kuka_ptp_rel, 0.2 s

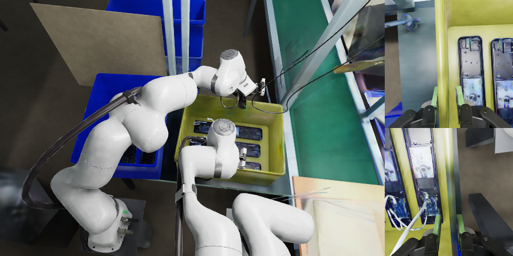R joints -12 -68 57 -167 53 105 96, 217 -127 188, 0 -1 -100, -100 7 0, 22. L joints -36 42 -9 -77 -14 132 62, 550 -267 180, -2 -37 -93, -100 5 0, 22. Camera -134 -47 1148, 48 2 -88, 9 -100 2

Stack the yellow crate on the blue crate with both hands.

R: PTP_REL {A1 -0.57, A2 -1.22, A3 -4.35, A4 2.60, A5 -4.26, A6 -4.01, A7 0.54}
R: GRIP(0.0)
L: PTP_REL {A1 -0.08, A2 -0.58, A3 0.04, A4 0.69, A5 0.22, A6 -1.34, A7 -0.62}
L: GRIP(0.0)
